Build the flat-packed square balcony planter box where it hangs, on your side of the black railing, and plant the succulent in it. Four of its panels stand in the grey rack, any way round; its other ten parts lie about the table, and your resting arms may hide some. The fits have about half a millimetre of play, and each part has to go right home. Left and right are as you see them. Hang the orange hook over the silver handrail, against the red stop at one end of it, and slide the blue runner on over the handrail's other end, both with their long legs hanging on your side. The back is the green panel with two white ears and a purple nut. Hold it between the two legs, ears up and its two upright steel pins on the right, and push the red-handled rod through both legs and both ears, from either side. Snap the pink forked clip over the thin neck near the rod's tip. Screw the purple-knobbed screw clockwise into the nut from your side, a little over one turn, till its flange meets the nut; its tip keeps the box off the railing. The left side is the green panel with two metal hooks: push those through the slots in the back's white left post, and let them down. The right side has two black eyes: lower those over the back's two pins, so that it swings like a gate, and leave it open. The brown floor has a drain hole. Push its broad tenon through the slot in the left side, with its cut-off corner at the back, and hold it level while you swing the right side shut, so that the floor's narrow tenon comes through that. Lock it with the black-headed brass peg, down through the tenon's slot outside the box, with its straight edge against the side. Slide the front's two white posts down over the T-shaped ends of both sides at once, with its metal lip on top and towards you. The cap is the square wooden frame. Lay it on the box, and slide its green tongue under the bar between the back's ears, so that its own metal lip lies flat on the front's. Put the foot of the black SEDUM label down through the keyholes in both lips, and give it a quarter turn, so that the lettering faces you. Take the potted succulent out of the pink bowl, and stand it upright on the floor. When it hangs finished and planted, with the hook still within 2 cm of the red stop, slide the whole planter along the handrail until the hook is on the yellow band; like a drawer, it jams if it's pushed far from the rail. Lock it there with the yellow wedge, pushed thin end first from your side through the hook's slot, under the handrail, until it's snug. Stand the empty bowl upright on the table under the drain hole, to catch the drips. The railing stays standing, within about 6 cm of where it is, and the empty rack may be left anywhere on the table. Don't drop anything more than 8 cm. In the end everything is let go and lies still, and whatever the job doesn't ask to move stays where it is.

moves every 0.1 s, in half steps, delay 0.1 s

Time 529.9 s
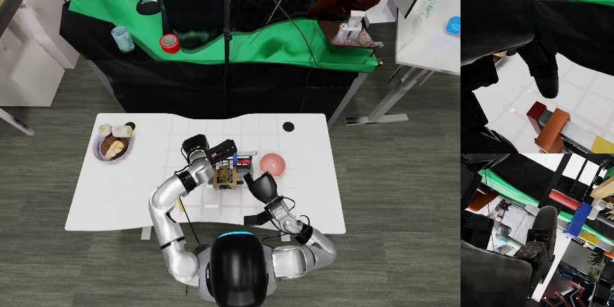C564 R523719323497584553425463555058e571709266 L475704350524597498509496400056e451668296

Re494510495 L509482511515506510500
L512482510515506510500
L507482511514504509500
L501482511509502505500
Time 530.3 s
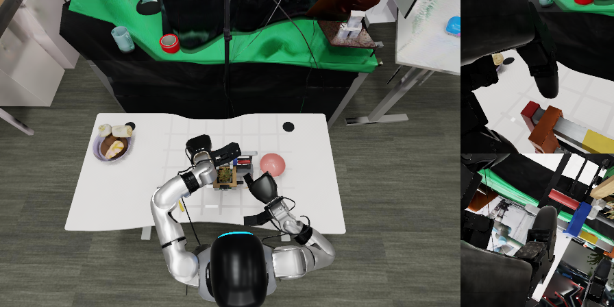C564 R523719322497584553425463554058e570710265 L477703350519598501505500400056e452668296

L497482513509500502500
L498480512509500502500
L497480513509498502500
L495480512509498502500
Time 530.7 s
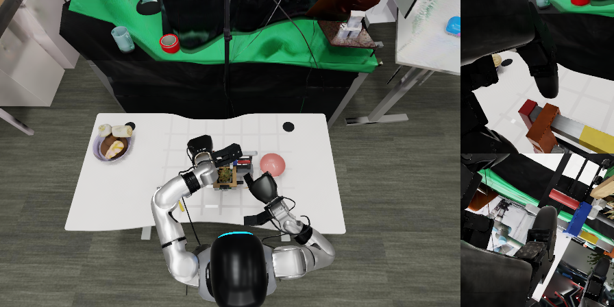C564 R523719323497584554425463554058e570710265 L478703350518598501503500400056e452668296

L497484510507498501500
L498490506
L499492504
L500494503
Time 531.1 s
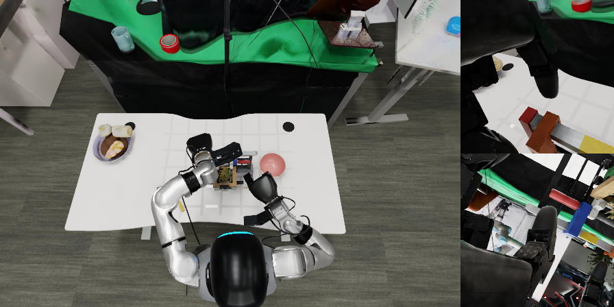C564 R523719323497584554425463555058e570710265 L477702351518598504504503400056e452668296

L499498502
hold
hold
hold
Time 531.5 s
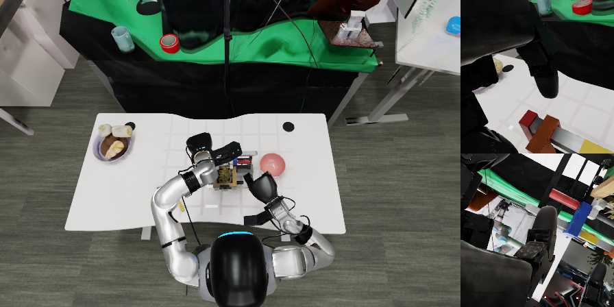C564 R523719323497584553425463555058e570710265 L477701351518598505504504400056e452668296

hold
L503512500
L504522501
L507534501500500500496
L509540502
L507534501
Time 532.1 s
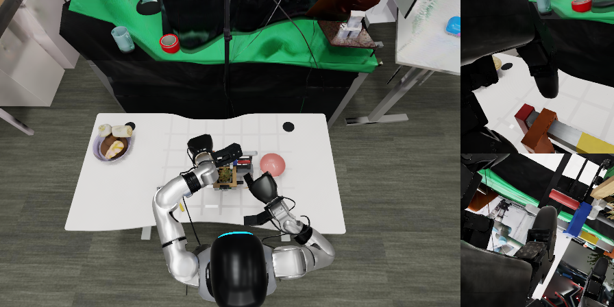C564 R523719323497584553425463555058e570710265 L478705351518598505504504400056e453670297

L506528502
L503514503500500500474
L504508501500500500474
L500504500500500500481
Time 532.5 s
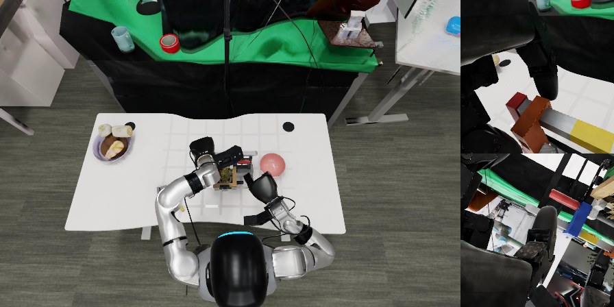C564 R523719323497584553425463555058e570710265 L478709352518598505504504400045e453674297

L501502498500500500490
L501502498500500500490
L501504498500500500490
hold
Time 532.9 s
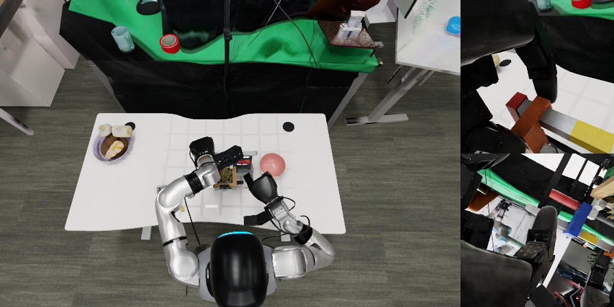C564 R523719323497584553425463555058e570710265 L478709352518598505505504400041e453674297

hold
hold
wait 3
L510502501
L520502501
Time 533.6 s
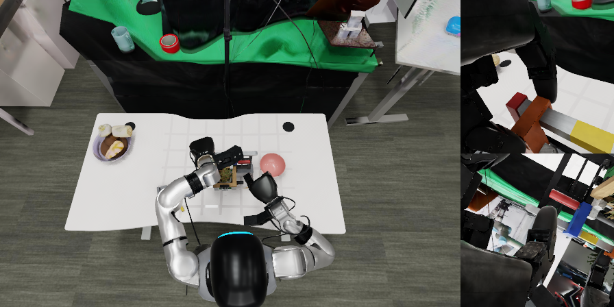C564 R523719323497584553425463555058e570710265 L478709352517598506505505400041e454674297

L531502500
L543502502
L555502499498508496490
L565502500499512494490
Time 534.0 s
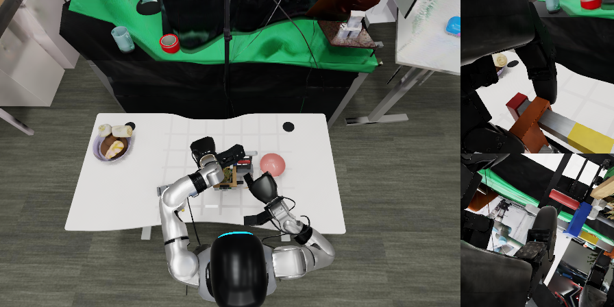C564 R523719323497584553425463555058e570710265 L478709352513599506511505401043e457674298

L565500497499516492490
L569500498501518490490
L548500496498510493490
L538498495497506495490e526486501
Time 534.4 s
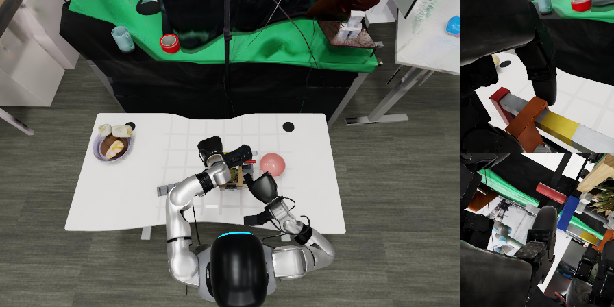C564 R523719323497584553425463555058e570710265 L485709353515599507508506400044e462675299

L535498495497506497490e523484501
L534500494497506497490
L532500496497504497490
L532500496497506497490
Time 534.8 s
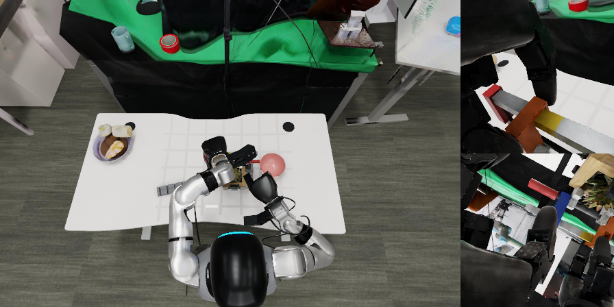C564 R523719323497584553425463555058e570710265 L489709353515599507507506400044e465674299

L527498496497506497490
L521500494497506497490
L518500494497506497490
L515500494497506497490
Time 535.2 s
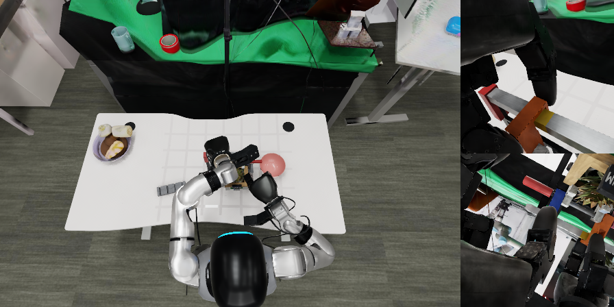C564 R523719323497584553425463555058e570710265 L491709353516599507507506400043e467674299

L515500494497504497490
L515500494497504497490
L512498495497504497490
L511498496
L508498496
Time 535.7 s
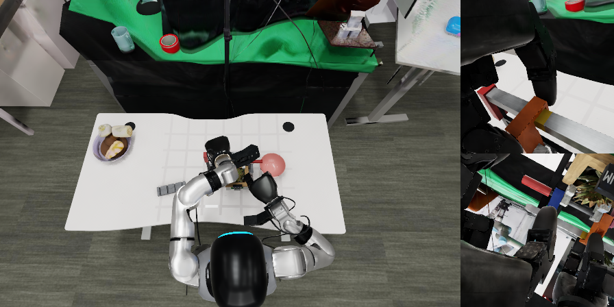C564 R523719323497584553425463555058e570710265 L492709353516598507506506400043e467673299

L505498497
L505500497
L507500495
L505500497
L505500497
L505500497
L505500497
L505500497
L505500497
L505500497
L504500498
L505500497
L504500498
L504500498
L503500497498502499514
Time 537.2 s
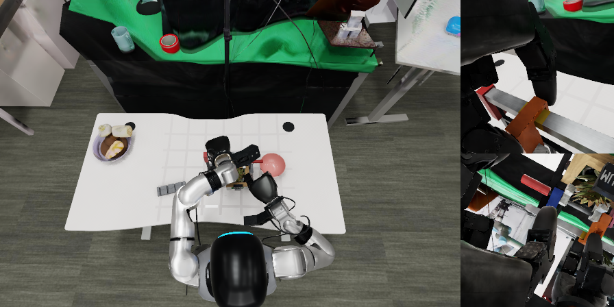C564 R523719323497584553425463555059e570710265 L492709353516598507506506400043e467673299

L503500497498500499513
L505500497498500499509
L494498501502496501506
L489498504502496501505
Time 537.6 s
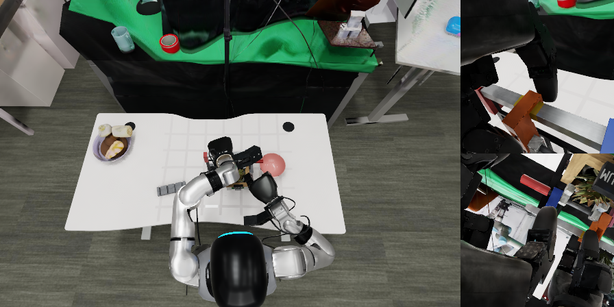C564 R523719323497584553425463555059e570710265 L495710352519598504503504400047e468673299

L486498504503496503505
L488498505503496503505
L488498505
L492500504
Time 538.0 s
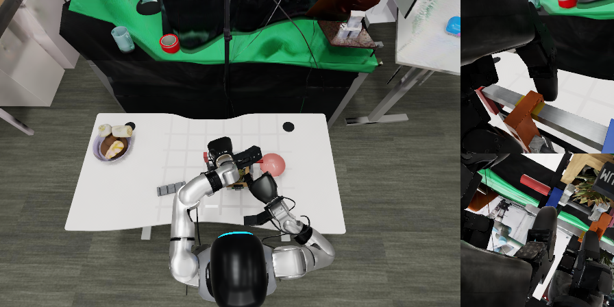C564 R523719323497584553425463555059e570710265 L494709352518598504503504400047e468673299

L495500503
L496500502
hold
hold
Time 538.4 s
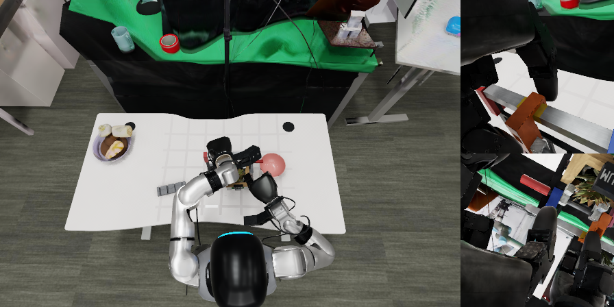C564 R523719323497584553425463555059e570710265 L493709352518598505504504400047e467673299

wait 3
L498490499
L498480499
L496462502
L496450505504504498500
L493448518513508497500
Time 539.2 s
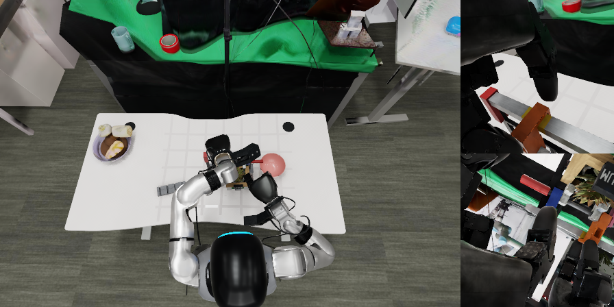C564 R523719323497584553425463555059e570710265 L492705353518598507505506400047e466671299

L493452530522512495500
L490448544531516497496
L482442553540518499500
L466450553542520506500
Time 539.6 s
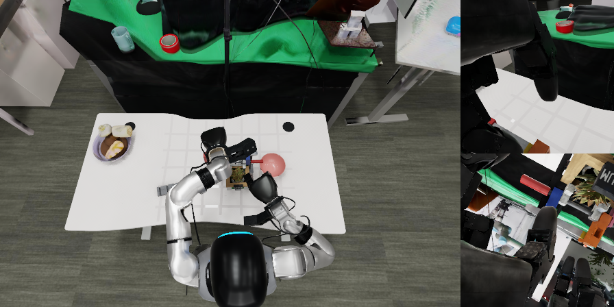C564 R523719323497584553425463555059e570710265 L489696358521596518500519402048e462668298

L453458550542520512500
L467478530526514509500
L462500518520514514494
L450516513516512518494
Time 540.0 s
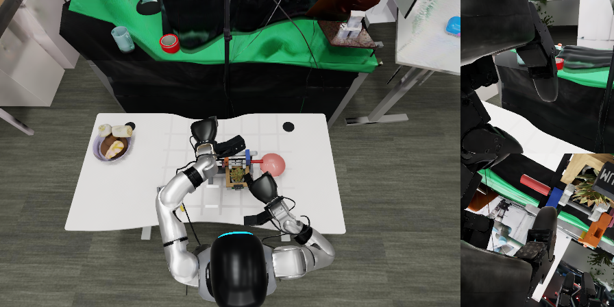C564 R523719323497584553425463555059e570710265 L482690365519591536490538408047e455668297

L437520513516512521495
L446532505512512520495
L449542496507512519500
L445550491506510518500
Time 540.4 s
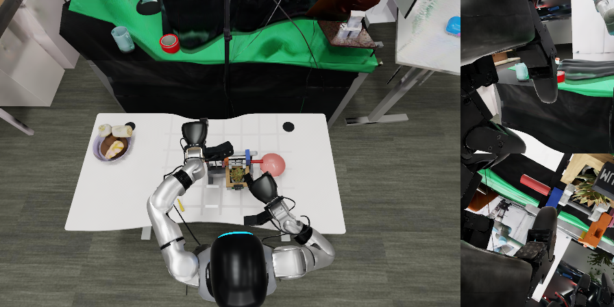C564 R523719323497584553425463555059e570710265 L471695366510590542480544412041e448670295

L465534492503508513500
L471538488502508510500
L467546483504508508500
L454558477502506510500
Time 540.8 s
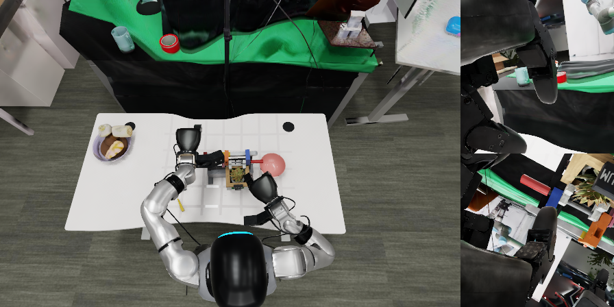C564 R523719323497584553425463555059e570710265 L463703364504590544473543414040e443674292

L472538484502506507500
L475536479505506507492
L468544473508506506492
L457556467508508506494
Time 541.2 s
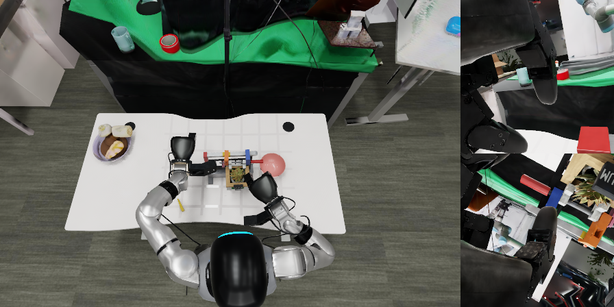C564 R523719323497584553425463555059e570710265 L457711360500589545468543416037e439677289

L474538478506508505500
L479536472505512509500
L474542465504514514500
L466554456503516518500
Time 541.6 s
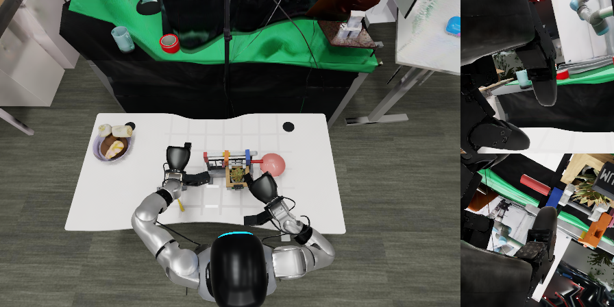C564 R523719323497584553425463555059e570710265 L451719355498587549461544419033e435681286

L477558452497522519495
L481560448493524520495
L484550453493522518500
L487552450490522518500
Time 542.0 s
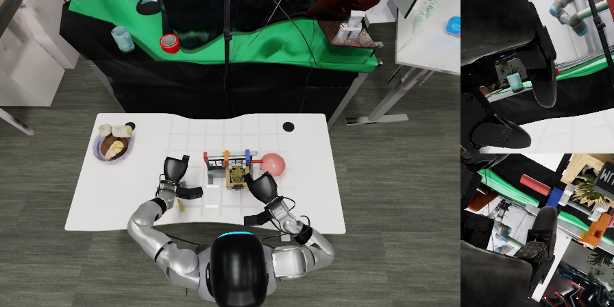C564 R523719323497584553425463555059e570710265 L447729347494587548446538425030e432683282

L488556446486522517500
L487552450487520515500
L488552446483520514500
L485554440480520515500
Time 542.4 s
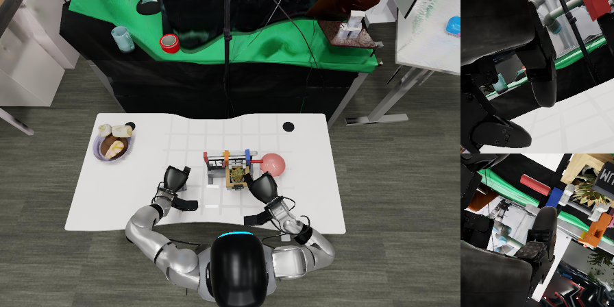C564 R523719323497584553425463555059e570710265 L446737338491589544432527431030e430685280

L483552442481518513500
L486552439480518512500
L486548439480516512500
L485544440481516510500
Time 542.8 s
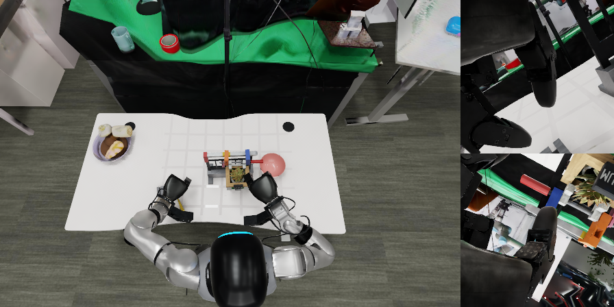C564 R523719323497584553425463555059e570710265 L445745329489592536423515439030e429686278

L488534456485510506500
L491528461486508504500
L488524464488504505500
L488524464488504505500
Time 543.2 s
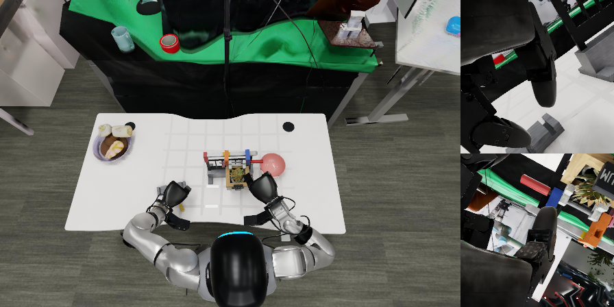C564 R523719323497584553425463555059e570710265 L444750323488594531417508444030e429686277

L490522468487504503500
L492520472487502503500
L492516478490500502500
L492516478492500504500
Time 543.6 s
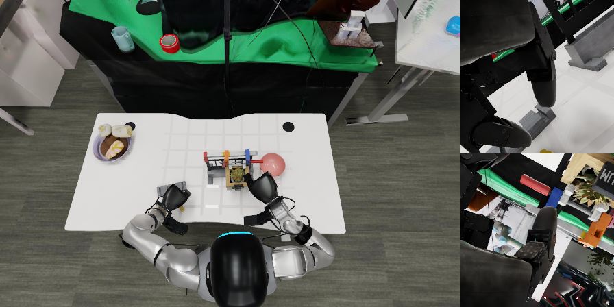C564 R523719323497584553425463555059e570710265 L444752319487595527415504447030e428686277

L491516477492500504500
L491518474490500502500
L492516475490500502500
L493514481492498501500
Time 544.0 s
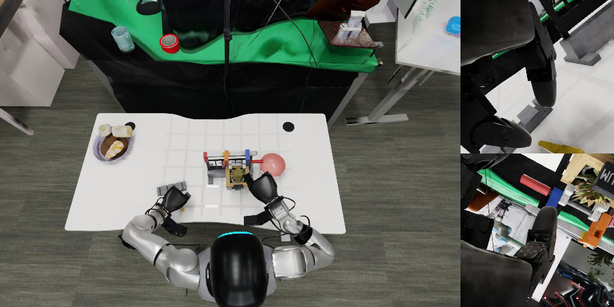C564 R523719323497584553425463555059e570710265 L443753317486596525414501449030e428686277

L493510484494498501500
L493508486
L493508489
L493508489
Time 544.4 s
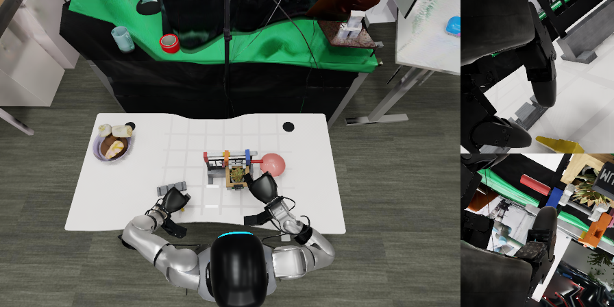C564 R523719323497584553425463555059e570710265 L443754317486596525414501450029e428686276

L493508489
L495506493
L495504496
L497502497
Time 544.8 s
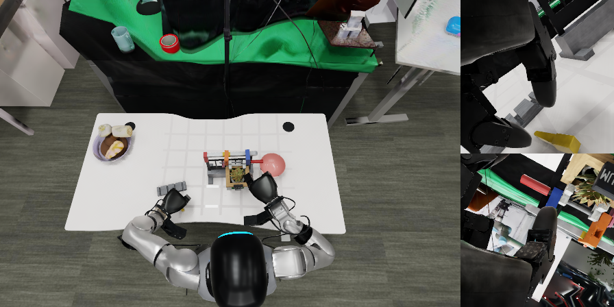C564 R523719323497584553425463555059e570710265 L443754315486596523414500449029e428687276

hold
hold
hold
L499510502500500500495
L498520506500498500495
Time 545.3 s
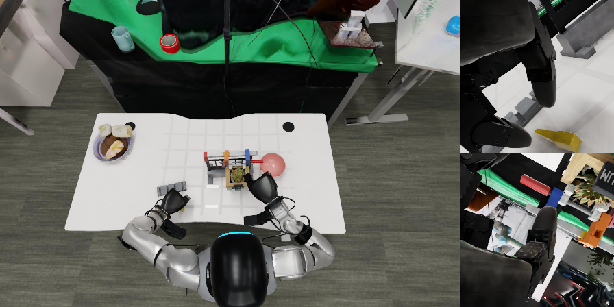C564 R523719323497584553425463555059e570710265 L442755315486596523414500449029e428687276

L495530512500498500492
L493532518501498498494
L493526518
L491516514
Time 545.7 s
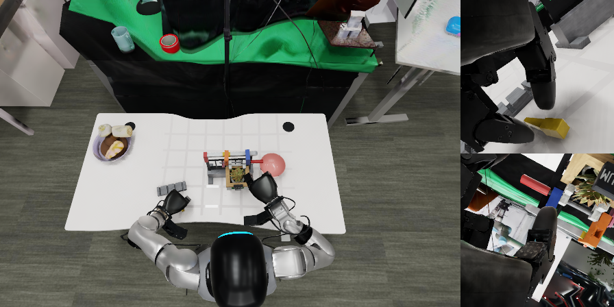C564 R523719323497584553425463555059e570710265 L442761316487597521414499448022e431692277

L494508510
L495508509
L496508507500498503480
L498506509501498506480
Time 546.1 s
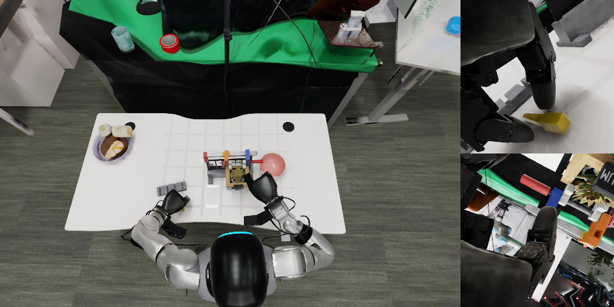C564 R523719323497584553425463555059e570710265 L441762317488597522414502448018e432695277

L507504504499500502488
hold
hold
hold
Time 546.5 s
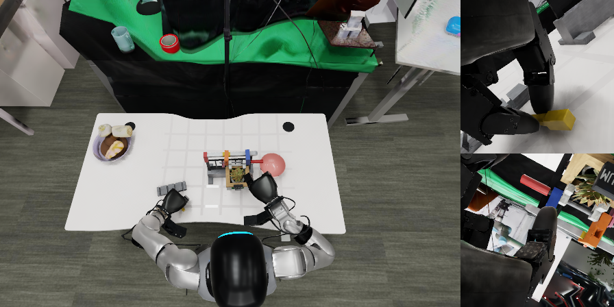C564 R523719323497584553425463555059e570710265 L441762317487596523415501448007e432695278

hold
hold
hold
hold
hold
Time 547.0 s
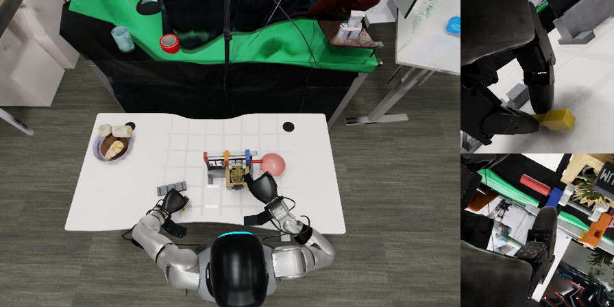C564 R523719323497584553425463555059e570710265 L441762318487596523415501448007e432695278

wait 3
L501494498
L501486498
L501474498
L497460503
L496460505
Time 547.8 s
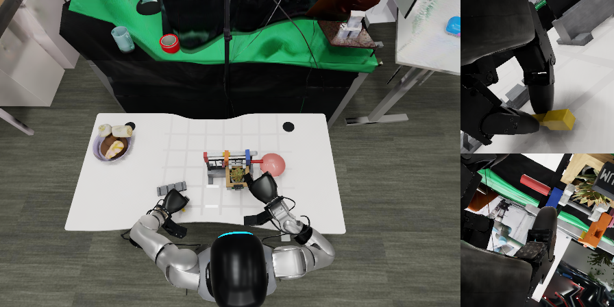C564 R523719323497584553425463555059e570710265 L441760317487597520415499447007e431692278

L500466503
L500478503
L499486504
L498492506
